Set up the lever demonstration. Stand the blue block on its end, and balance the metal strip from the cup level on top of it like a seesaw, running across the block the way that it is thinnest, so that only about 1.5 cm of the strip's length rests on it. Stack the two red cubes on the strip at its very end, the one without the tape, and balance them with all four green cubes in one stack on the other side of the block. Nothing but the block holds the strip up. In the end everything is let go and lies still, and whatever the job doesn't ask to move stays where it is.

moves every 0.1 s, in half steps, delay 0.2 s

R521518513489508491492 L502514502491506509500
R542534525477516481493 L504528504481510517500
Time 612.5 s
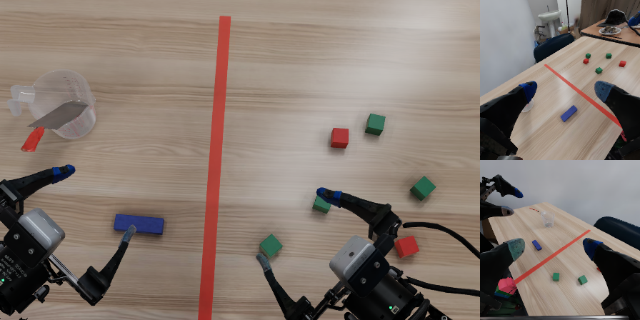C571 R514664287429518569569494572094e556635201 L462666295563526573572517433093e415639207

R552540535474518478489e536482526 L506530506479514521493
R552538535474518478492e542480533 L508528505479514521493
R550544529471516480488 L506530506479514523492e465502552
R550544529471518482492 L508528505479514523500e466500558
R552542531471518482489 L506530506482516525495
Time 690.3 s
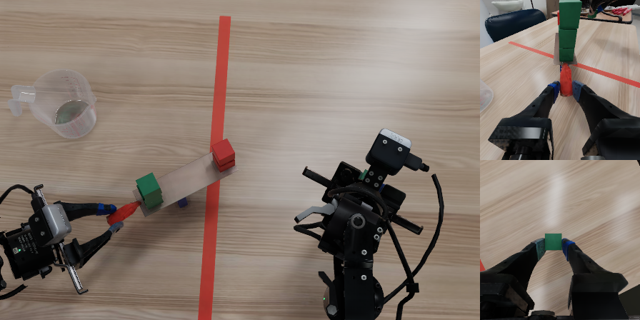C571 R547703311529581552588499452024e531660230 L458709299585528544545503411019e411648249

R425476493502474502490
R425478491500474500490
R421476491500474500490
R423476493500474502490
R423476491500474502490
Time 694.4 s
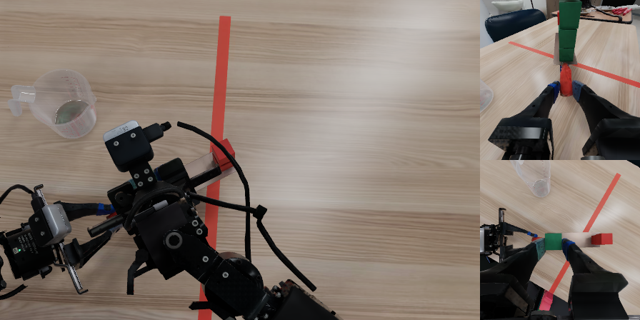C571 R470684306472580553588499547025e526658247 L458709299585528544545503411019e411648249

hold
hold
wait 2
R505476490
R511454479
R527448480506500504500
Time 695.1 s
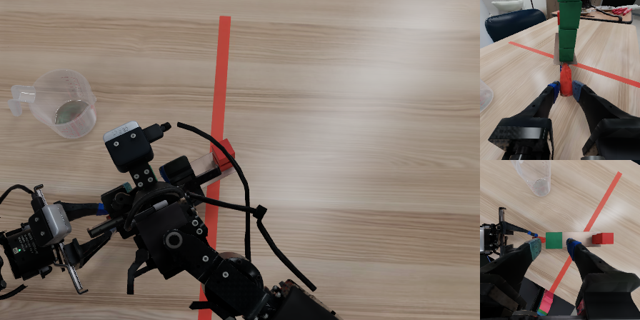C571 R470685306472580553588500547040e526658247 L458709299585528544545503411019e411648249

R541460479508500503500
R561484478506500502500
R569494481506500504500
R567500486506502504500
R565500484508502503505
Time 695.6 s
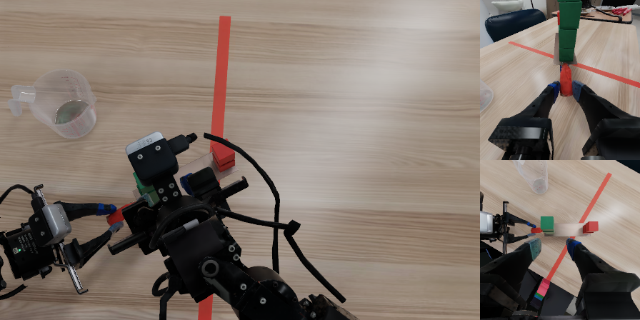C571 R480677299471579554588500547040e535657243 L458709299585528544545503411019e411648249

R567500484508500503505
R565502484
R565500486506500502500
R563500484508500503500
R563504484506500502500
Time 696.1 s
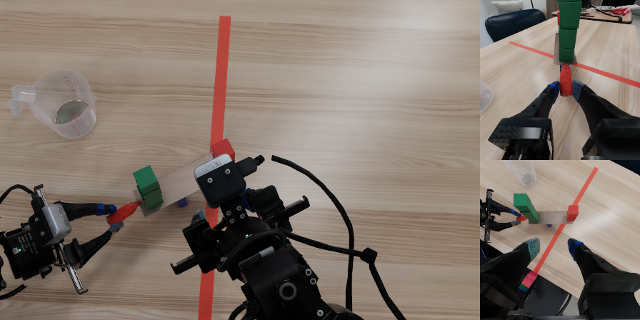C571 R496678295469576558588500547045e551652231 L458709299585528544545503411019e411648249

R537500490
R530498494504500500505
R526498492506500502505
R532502492
R524500492
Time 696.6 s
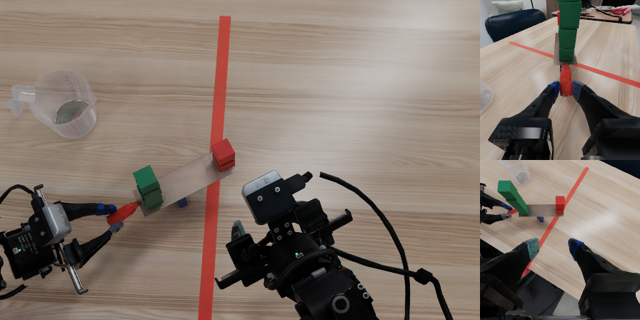C571 R507678293468573561588500547047e562642223 L458709299585528544545503411019e411648249

R520496497502500502500
R516496497
R514498497504498502500
R514500497
R516502495
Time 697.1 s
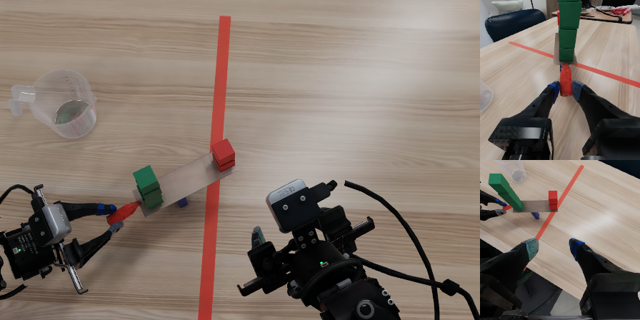C571 R512679291467572562588500547049e566636219 L458709299585528544545503411019e411648249

R514500497
R506500500e497498492
Re495504492
hold
hold
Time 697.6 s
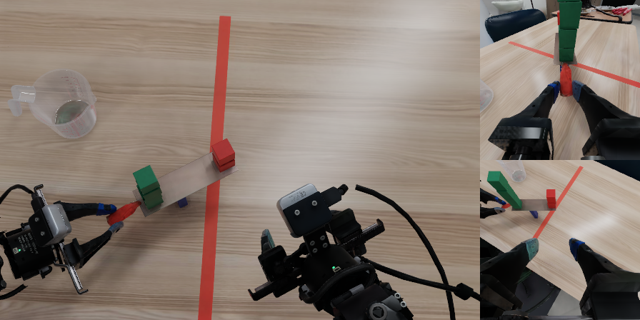C571 R515679290466571562588500548049e567633218 L458709299585528544545503411019e411648249

hold
L500500500500500502527
L502500500500500500527
L502498500500500500523
L498500500500500500505
hold
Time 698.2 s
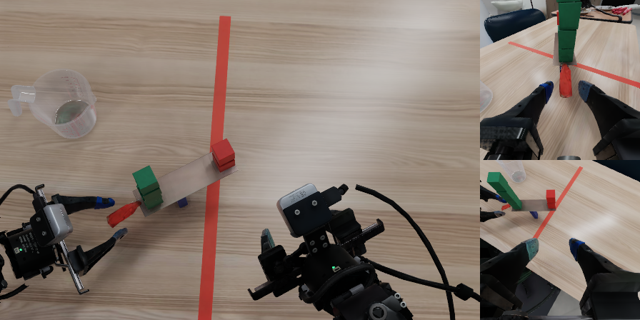C571 R515679291467571562588500548049e567633217 L458709299585528544545503411043e411648249

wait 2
L481490491
L463478480
L448460475
L448448477
L449430479
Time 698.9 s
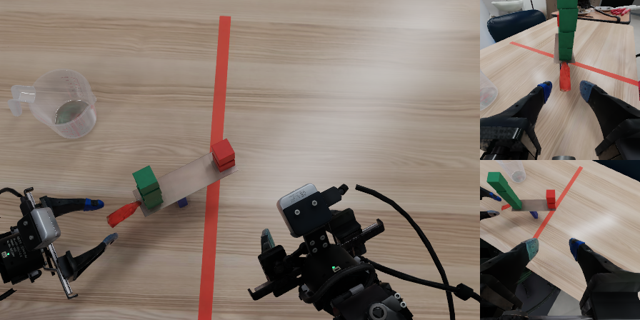C571 R515679291467571562588500547049e567633217 L454707297585528544545503411045e407645247

L448418477
L471446486
L494480494
L508498497
L504500498
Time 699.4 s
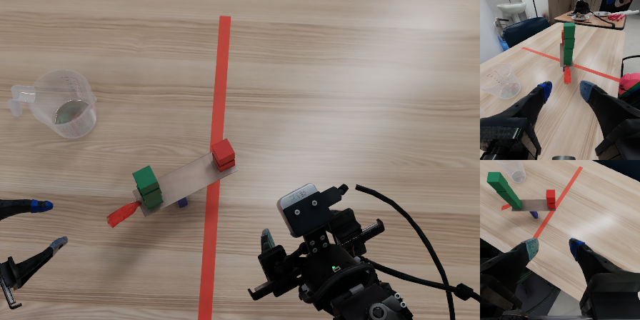C571 R515679291467571562588500547049e567633217 L442693293584529545546504411045e397631243

L504500498
L504500498
hold
hold
hold
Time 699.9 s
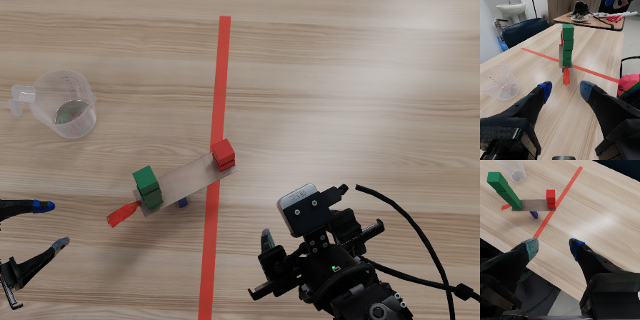C571 R515679291467571562588500547049e567633217 L442692293585528545546503411045e397631243

hold
hold
hold
hold
hold
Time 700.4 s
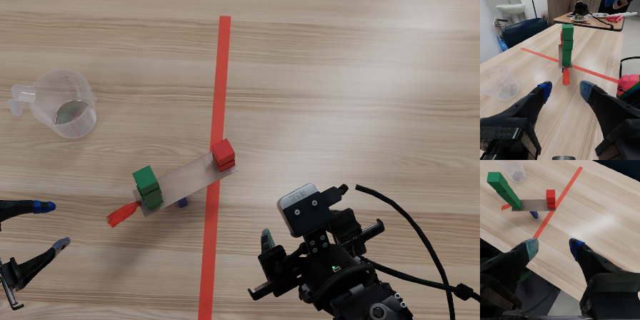C571 R515679291467571562588500547049e567633217 L443692293585528544545503411045e397631242

hold
hold
hold
hold
hold
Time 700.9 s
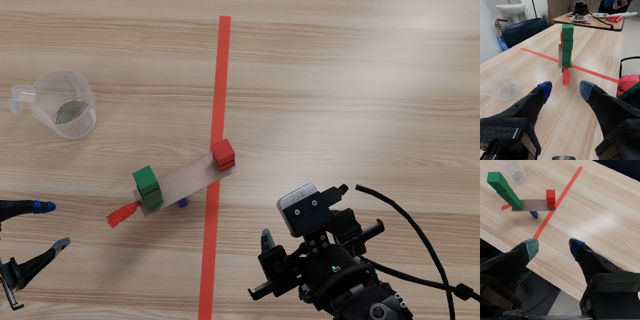C571 R515679291467571562588500547049e567633217 L443692293585528544545503411045e397631242

done
